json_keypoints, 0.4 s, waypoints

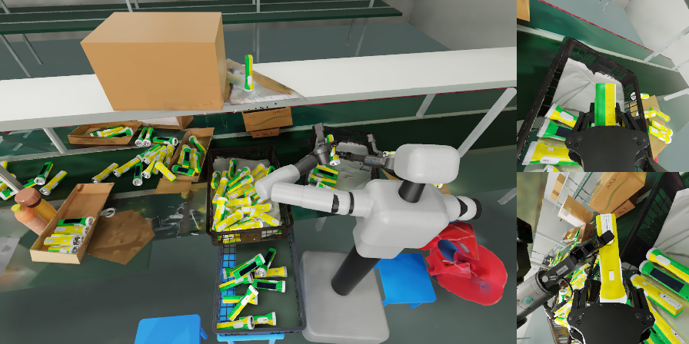R 420 124 259, 51 80 -32, 37 -55 -75, 58. L 501 163 271, 83 -36 -42, -10 -84 53, 32. Camera -573 515 1195, 67 3 -74, 5 -100 1
{"right": {"points": [358.1, 28.4, 297.7, 405.1, 145.1, 288.2, 434.3, 102.6, 229.8]}, "left": {"points": [400.7, 206.1, 320.7, 498.1, 140.9, 284.4, 503.3, 184.3, 257.0]}}

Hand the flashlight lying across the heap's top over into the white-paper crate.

{"right": {"points": [381.9, 52.1, 274.9, 423.9, 170.9, 269.5, 458.9, 130.5, 213.0]}, "left": {"points": [400.6, 206.0, 320.7, 499.8, 154.2, 276.0, 501.8, 171.1, 265.4]}}
